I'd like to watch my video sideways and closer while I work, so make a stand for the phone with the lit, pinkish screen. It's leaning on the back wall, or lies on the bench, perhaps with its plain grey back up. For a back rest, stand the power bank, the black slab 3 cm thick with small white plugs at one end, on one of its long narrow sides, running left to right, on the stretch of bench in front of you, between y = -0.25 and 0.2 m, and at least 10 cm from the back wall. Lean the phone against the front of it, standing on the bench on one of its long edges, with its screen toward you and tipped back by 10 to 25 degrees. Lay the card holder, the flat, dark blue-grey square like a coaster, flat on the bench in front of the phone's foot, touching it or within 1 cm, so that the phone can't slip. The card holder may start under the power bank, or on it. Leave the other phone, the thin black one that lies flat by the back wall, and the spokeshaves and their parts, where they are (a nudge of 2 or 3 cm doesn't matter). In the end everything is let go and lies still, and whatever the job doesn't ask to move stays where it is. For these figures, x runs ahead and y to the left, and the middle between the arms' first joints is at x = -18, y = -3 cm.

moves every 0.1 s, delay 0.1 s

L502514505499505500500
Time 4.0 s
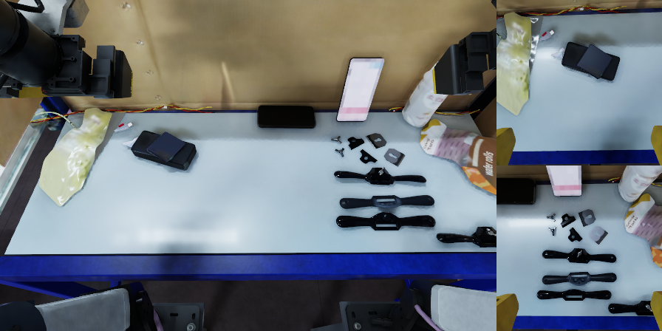C557 R579565328500588547600499502095 L443568326500589546600499501094

L503528511498509501500
L505532512498511501500
L506532516499514501500
L507532520501516501500
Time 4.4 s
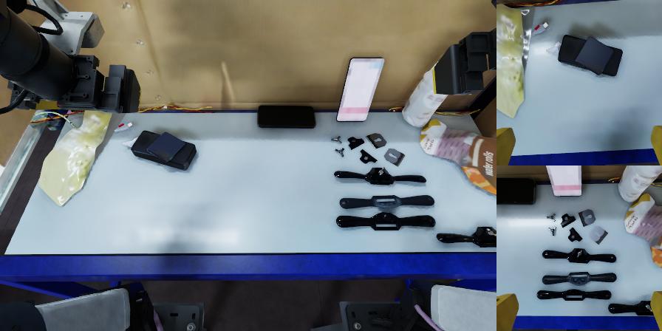C557 R579565328500588547600499502095 L443577328502591541600500496094

L508537522500518500500
L507529518500515500500
L508527519501515500500
L508529519501516501500
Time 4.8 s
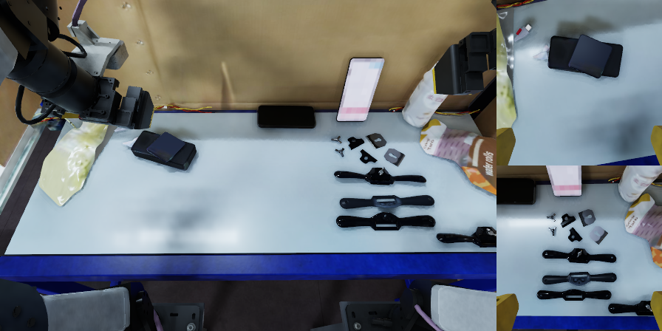C557 R579565328500588547600499502095 L444588333507592538599500483094

L509537519499517500500
L508530515499514500500
L508530516500515500500
L509530517501516500500
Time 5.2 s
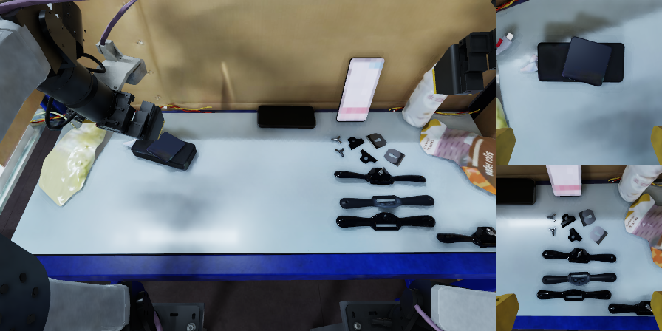C557 R579565328500588547600499502095 L445599337511593534596500470094

L509535518500517500500
L508532514499514499500
L508526513500513499500
L508520511500511499500
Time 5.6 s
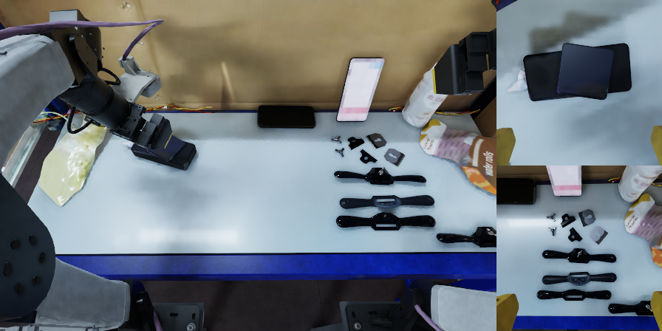C557 R579565328500588547600499502095 L447610341514594531591500459094

L508518509500511499500
L508517506499509499500
L507515504499508499500
L507513503499507498500
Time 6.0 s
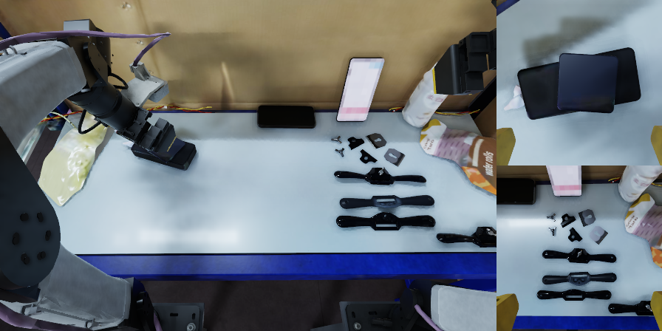C557 R579565328500588547600499502095 L447615345515594530588501452094

L506512502498507498500
L506512501498506498500
L506512501498506498500
L506510501499505498500
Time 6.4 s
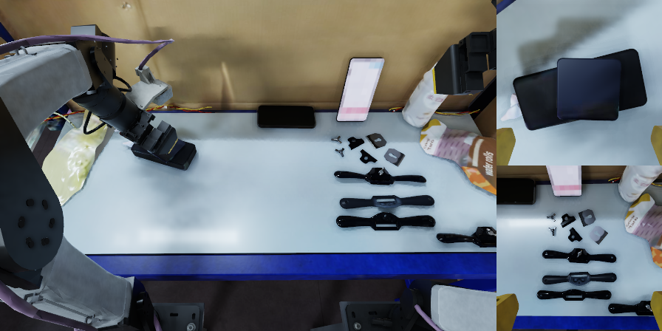C557 R579565328500588547600499502095 L448618346516594529586501448094

L507508499498505498500
L507506498498504498500
L506505497498503497500
L506504497498503497500
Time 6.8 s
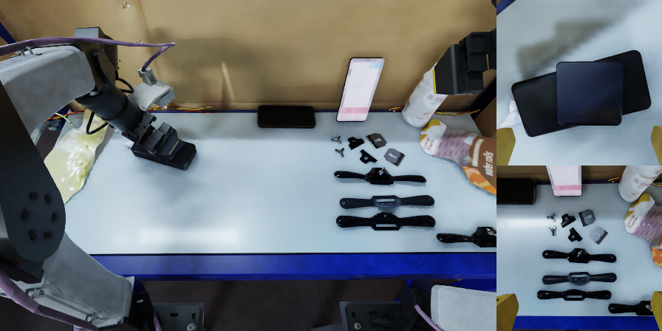C557 R579565328500588547600499502095 L448619347517594529584501446094

L505504497498502497500
L505504497498502498500
L504503497498502498500
L503502497
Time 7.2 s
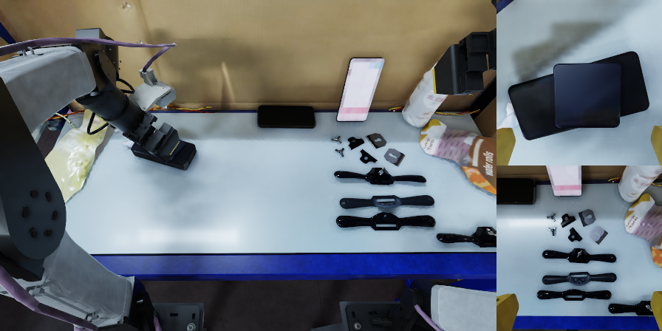C557 R579565328500588547600499502095 L448619347518594528584500445094

L503502497
L502501497
L501501498
hold
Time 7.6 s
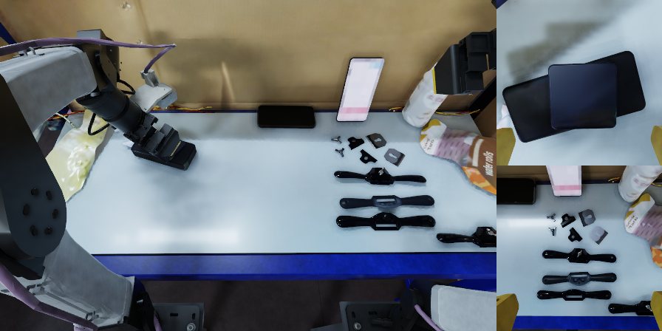C557 R579565328500588547600499502095 L449620346519594527583499444094

hold
hold
L502511502500499500490
L503518505500499500490
L503519506500498500494
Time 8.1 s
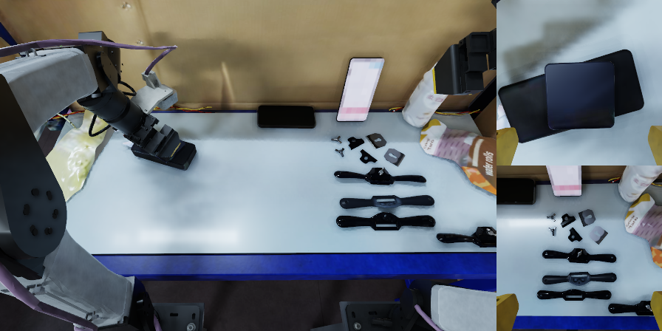C557 R579565328500588547600499502095 L450621346520595526583498444088

L501516510
L500512511503497501500
L500511512504497501500
L500511510503497501500
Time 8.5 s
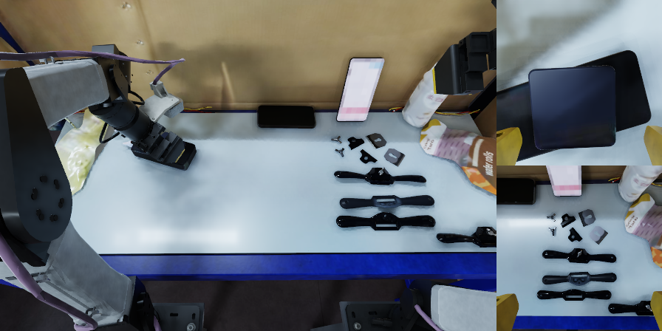C557 R579565328500588547600499502095 L451627346520595524582497443085

L499507509503497501500
L498506509502497501500
L498506509502497501500
L498508508502497501500
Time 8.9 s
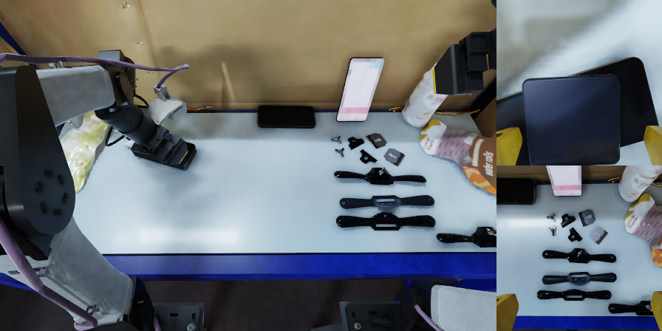C557 R579565328500588547600499502095 L452630347521595525582497443085

L498508507502497501500
L498505507502497501500
L498503506501497501500
L497503504
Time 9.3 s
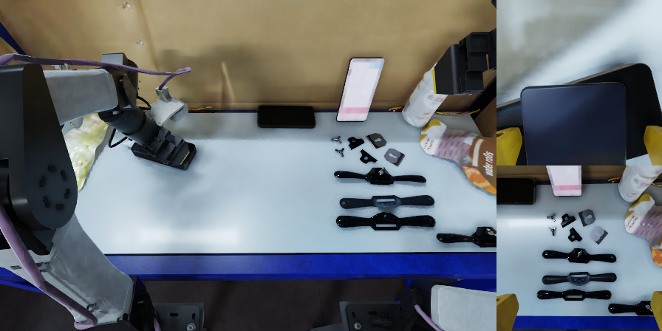C557 R579565328500588547600499502095 L452632349521594526582498443085

L497502503
L497503503
L497502503
L497503503
L497502502
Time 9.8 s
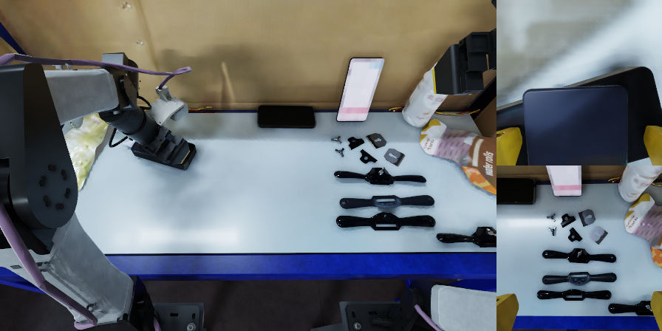C557 R579565328500588547600499502095 L452632349520594527583498444085

L498502501
L498502501
L498502501
L498502501
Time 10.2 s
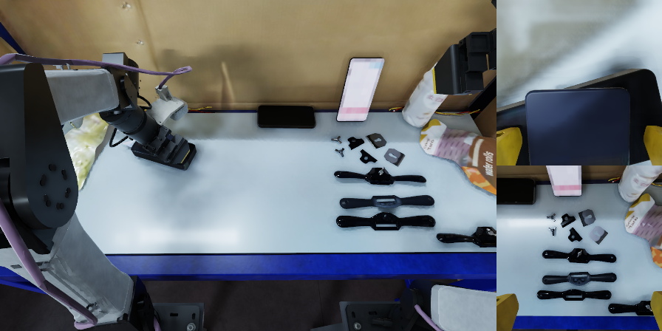C557 R579565328500588547600499502095 L452632350520594527583498445085

L498502500
L499502499
L499502499
L499502498
L499502499
L499502499
L499502499
L499502498500500500469
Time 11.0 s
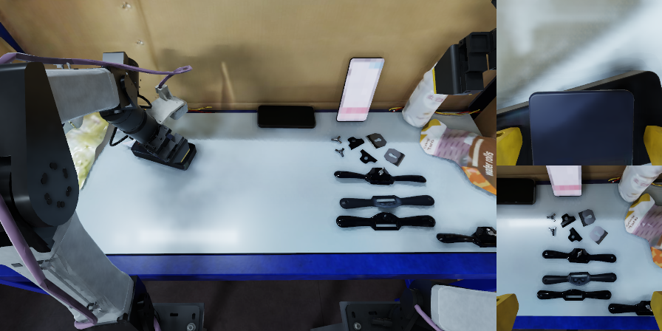C557 R579565328500588547600499502095 L452632350519594528584499445085

L499502498500500500469
L500502497499500500483
L501502496499501500487
L501502496499501500487
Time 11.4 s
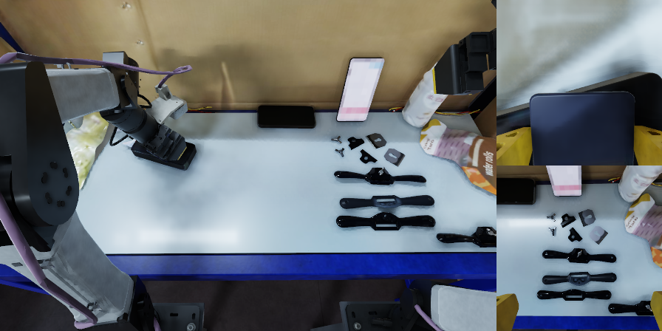C557 R579565328500588547600499502095 L452632350519594528584499445068

L500502497499500500487
L500502496
L500502497
L500502497
L501502497
L501502497
L501502497
L500502497
L500502497
L500502497
L500502497
L500502497
L500502497
L501502497
L502483496
L504465495
L516463489500495500490
L528462487503491500490
L538464486506488500490
L527471491506489499490
